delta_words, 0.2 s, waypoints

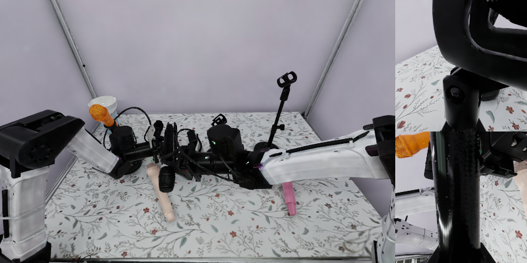R -91 397 333, -94 26 22, 30 95 14, 35. L -96 472 495, 91 10 40, 41 -1 -91, 16. Camera 579, -1 64 77, 100 1 0

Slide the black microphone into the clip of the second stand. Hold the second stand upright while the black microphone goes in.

R right 5 down 3 away 10 tipnear 1 cw 3 tipright 1 close 35 L right 5 near 4 tipaway 1 cw 1 close 16
